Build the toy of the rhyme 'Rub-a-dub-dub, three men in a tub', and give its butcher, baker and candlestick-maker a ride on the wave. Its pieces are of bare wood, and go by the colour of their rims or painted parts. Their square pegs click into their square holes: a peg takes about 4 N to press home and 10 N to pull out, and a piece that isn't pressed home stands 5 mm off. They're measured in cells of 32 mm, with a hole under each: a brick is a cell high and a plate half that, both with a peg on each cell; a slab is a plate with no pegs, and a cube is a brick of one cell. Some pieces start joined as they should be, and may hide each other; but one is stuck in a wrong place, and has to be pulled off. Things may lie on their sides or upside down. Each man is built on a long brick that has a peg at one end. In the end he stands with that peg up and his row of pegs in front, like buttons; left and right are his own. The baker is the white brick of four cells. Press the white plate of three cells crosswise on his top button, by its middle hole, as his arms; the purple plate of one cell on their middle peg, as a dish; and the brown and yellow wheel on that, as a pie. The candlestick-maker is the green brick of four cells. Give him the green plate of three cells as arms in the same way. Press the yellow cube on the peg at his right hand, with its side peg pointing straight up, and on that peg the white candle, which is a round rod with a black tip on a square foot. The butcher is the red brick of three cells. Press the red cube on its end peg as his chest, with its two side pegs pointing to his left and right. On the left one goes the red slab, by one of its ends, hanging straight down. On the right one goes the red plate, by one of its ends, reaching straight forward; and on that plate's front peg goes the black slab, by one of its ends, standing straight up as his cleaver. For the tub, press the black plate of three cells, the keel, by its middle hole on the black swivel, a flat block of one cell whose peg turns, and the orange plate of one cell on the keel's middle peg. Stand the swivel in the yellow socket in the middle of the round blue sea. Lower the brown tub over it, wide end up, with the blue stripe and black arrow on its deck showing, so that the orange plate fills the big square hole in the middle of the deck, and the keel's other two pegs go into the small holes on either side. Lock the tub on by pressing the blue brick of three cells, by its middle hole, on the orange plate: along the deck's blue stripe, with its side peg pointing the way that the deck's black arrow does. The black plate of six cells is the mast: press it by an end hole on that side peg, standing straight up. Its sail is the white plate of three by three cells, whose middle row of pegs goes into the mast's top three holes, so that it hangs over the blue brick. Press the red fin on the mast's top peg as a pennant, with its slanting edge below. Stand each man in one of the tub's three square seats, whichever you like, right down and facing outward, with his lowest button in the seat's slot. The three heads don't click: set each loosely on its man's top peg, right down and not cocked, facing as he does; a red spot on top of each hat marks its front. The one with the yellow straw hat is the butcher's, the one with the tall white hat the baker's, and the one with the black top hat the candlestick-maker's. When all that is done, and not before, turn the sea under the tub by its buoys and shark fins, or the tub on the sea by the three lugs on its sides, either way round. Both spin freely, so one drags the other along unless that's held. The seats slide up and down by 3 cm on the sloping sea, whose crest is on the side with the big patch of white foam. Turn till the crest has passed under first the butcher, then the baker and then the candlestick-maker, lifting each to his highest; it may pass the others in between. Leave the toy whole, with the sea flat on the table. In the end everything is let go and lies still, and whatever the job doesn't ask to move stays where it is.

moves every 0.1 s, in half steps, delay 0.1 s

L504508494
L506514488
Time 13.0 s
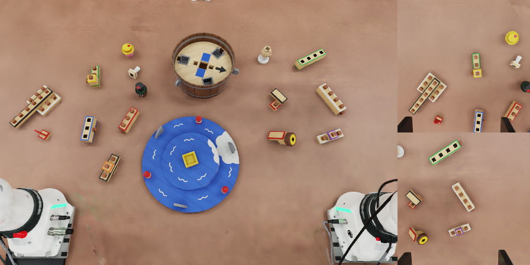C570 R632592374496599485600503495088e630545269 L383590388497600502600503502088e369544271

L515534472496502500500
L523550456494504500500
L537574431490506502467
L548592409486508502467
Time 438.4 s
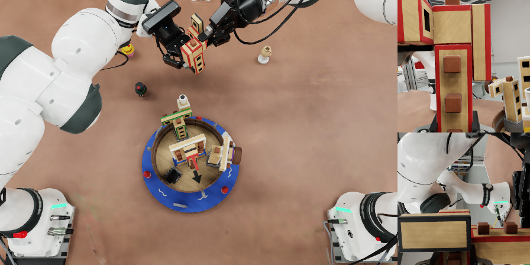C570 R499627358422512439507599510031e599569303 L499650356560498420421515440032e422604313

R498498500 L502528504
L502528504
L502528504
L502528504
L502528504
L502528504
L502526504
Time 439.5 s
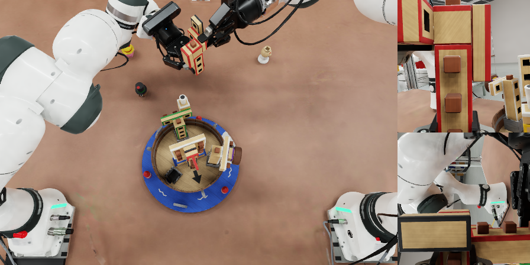C570 R499628359421514440509599511031e600569303 L499652356561498421422514440032e422604313

R498488498 L502516502
R498488496 L502516502
R498488496 L500516502
R498486496 L500514500
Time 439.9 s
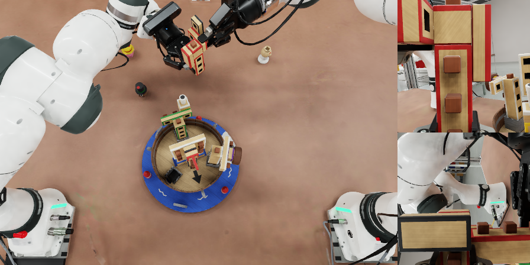C570 R499628359421514440509599510031e600569303 L499652356561499421421515440032e422605313

R498486498 L500514500
R498486498 L498512500
R498486498 L498512500
R498486498 L498512500
R498486498 L498512500
R498486496 L498512500
R498486496 L498512500
R498486498 L498512500
R498486498 L498512500
R498486496 L498512500
R498488498 L498514500
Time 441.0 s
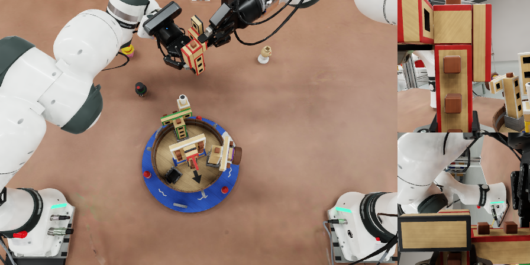C570 R499628359421514440509599511031e600569303 L499652356560499420421515440032e422605313

R498488498 L498514500
R498490498 L498514500
R498492498 L498514500
R502522506 L500494496
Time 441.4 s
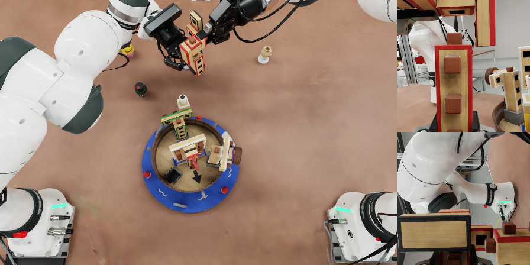C570 R498622357422510439506599509031e600568302 L499656357561501421421514440032e422606313

R506544510502502494490 L500476496
R506552512502502494490 L500468496
R506550510502502494490 L500470496
R504538508 L498474496
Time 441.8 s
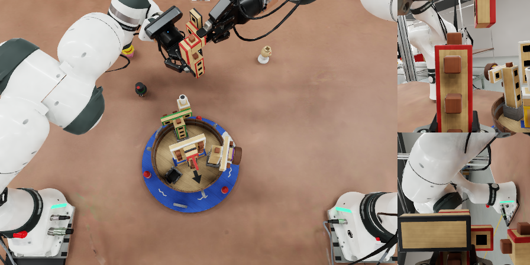C570 R498623358421510439506599509031e600568302 L499657357560502420421514441032e422607313

R502522504 L498478498
R502508500506498500490 L500486498
R500500498506498500490 L500490500
L498494500
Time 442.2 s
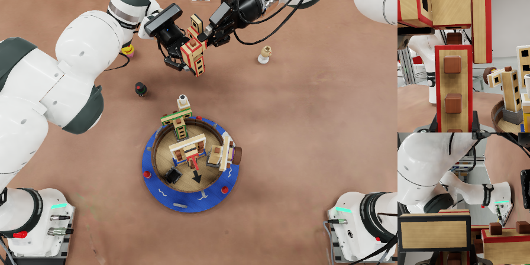C570 R499627358421511439508599509031e600570303 L499654356560502420421516441032e422606313

R500496500 L498496500
R500496500 L500496500
L500496498
L502496498
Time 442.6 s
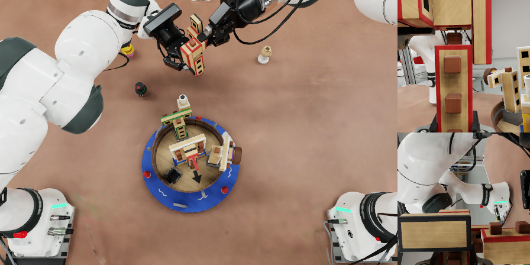C570 R498627358422512439508599510031e600569303 L499654356560501420421515441032e422606313

L502496498
L502496498
L502498500
hold
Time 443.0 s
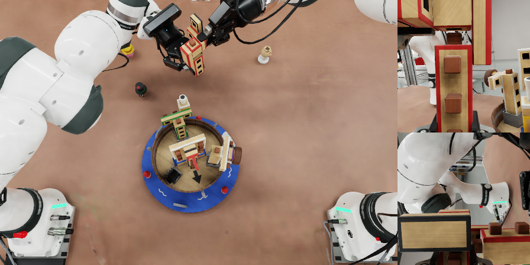C570 R498627358422513439508599511031e600569303 L499654356561500420421514440032e422605313

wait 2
R500500498 L500508500
R500502498 L498514502
L498516502500498502490
L498514502
L498512502
L498510502
L498508502
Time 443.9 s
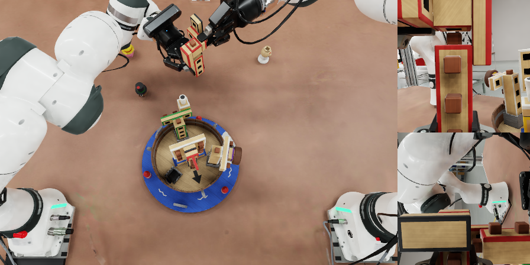C570 R499627358422513439508599511031e600569303 L499655356561499421422514439032e422605313

L498508502
L498506502
L498506502
L498504502
L498504502
L498502502
hold
L498500502
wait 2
L498500502
L500500502
L500498502
hold
L500496500
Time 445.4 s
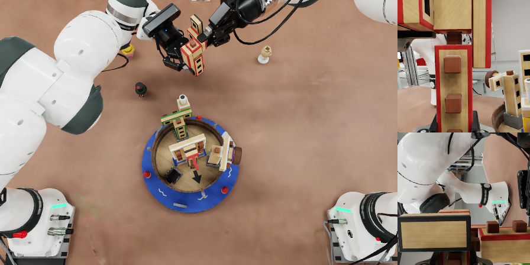C570 R499627358422513439508599510031e600569303 L499654356561500421422514439032e422605313

L500494498
L500496498
L500496498
hold
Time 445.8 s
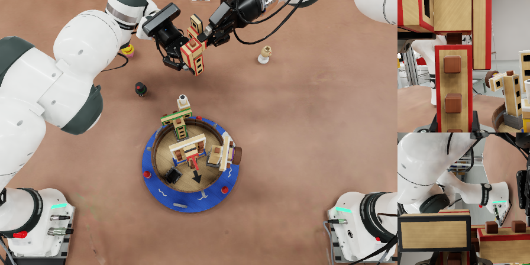C570 R499627358422513439508599510031e600569303 L499653356562500421422514439032e422604312

hold
hold
hold
L498504500
L498504500
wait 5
R500504500 L500500498500502500490
R500508502 L500494498
R500512502500500498490 L500488498498502498490
R502516504 L500484498
R502520504 L500480498
R502524504502502496490 L500476496496502496490
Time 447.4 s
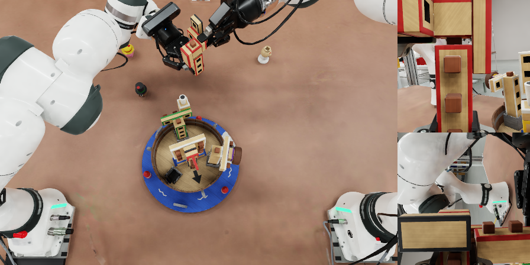C570 R499627358422513439508599510031e600569303 L499653356561500421422514439032e422604312

R502522506 L500478498
R502522506 L500478498
R502522506 L500478498
R502522506 L500478498
R502522506 L500478498
R502520504 L500478498
R502518504 L500478498
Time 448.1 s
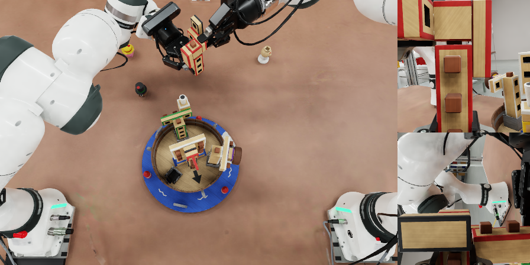C570 R499628358421513439509599510031e600569303 L499653356561500421422513439032e422603312

R502518504 L500478498
R502518504 L500478498
R502516504 L500478498
R502514502 L500482500
R502514502 L500482500
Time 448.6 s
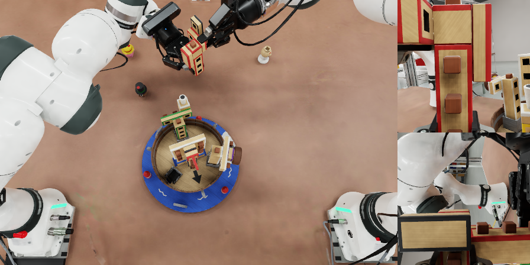C570 R499628358421513440509599510031e600569303 L499652356561499421422513439032e422603312

R502516502 L500482500
R502516502 L500484500
R502518502 L500486500
R502522502 L500488500
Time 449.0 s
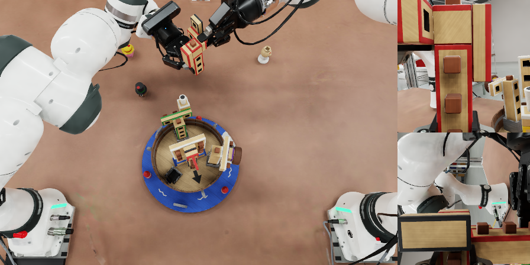C570 R499627358421513440509599510031e600569303 L499651356561499421422513439032e422603312

R502524502 L500492500
R502526502 L500494500
R502526502 L500494500
R502528502 L500496500
R504528504 L502496500
R504528504 L502496502
R504528504
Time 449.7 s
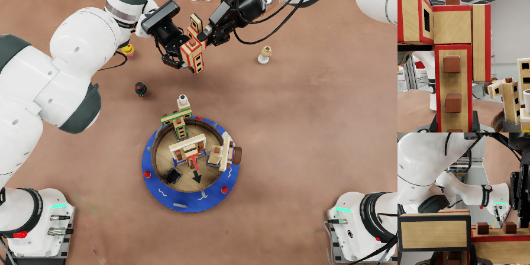C570 R498626358421513440508599510031e600569302 L498650356561498421421514440032e422603312

R504530504
R504530504
R504532504
R504532504
R502528504 L500508500500500502490
R502524502 L500514502
R502522502 L500518502500500504490
R500518502500500498490 L500522502
R500512502 L500530502
R500510502 L500530502
R500508502 L500530502
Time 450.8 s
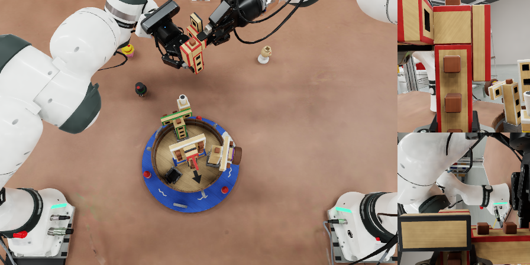C570 R498626358421513440508599511031e600569302 L498650356561497421422514439032e421603312

R498504500 L500530504
R498504500 L500530504
R498504500 L500530504
L500530504
L502530502
L502526502
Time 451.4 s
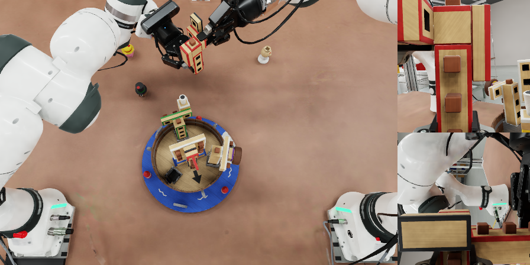C570 R498627359421513441508599511031e600569302 L498650356561497421422513439032e421603313

R498498498 L502524500
R498494498 L502520500
R498490498 L500516502
R498488498 L500514502
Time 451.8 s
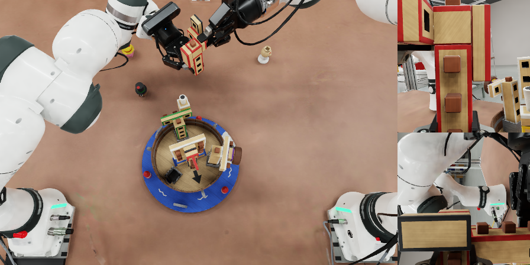C570 R499628359421514441510599511031e600569302 L498652356560497420421513440032e421604313

R498488498 L500514502
R498488498 L500514502
R498488498 L500514502
R498488498 L500512502
R498488498 L500512502
R498488500 L500512502
R498488500 L500512502
R498490498 L500514502
R498490498 L502514500
